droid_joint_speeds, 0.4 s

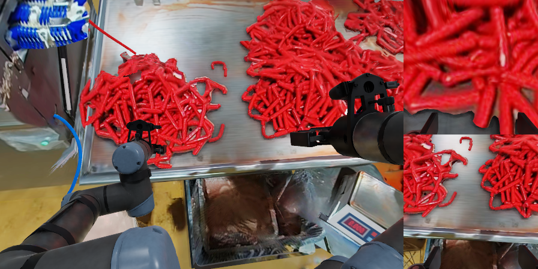R joints -72 -53 -112 -77 81 16, 377 -291 416, 49 -1 -87, 0 -100 0, 88. L joints -85 -110 -130 -1 83 12, 572 106 40, 49 -9 -87, -17 -98 0, 88. Camera 176 31 879, 44 -15 -88, -17 -98 8

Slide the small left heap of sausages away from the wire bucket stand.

[0.00, 0.00, 0.00, 0.00, 0.00, 0.00, 0.00, -0.02, -0.11, 0.10, 0.02, 0.01, -0.02, 0.00]
